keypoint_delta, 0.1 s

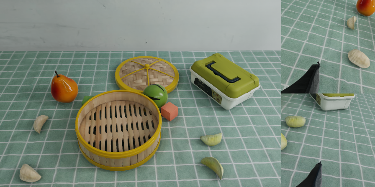R 326 390 168, 0 37 93, 98 -19 8, 100. L -287 392 152, -7 40 91, 96 -21 17, 100. Camera 510, 0 67 74, 100 -1 0

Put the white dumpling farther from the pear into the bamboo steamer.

L501496505499505499501509496
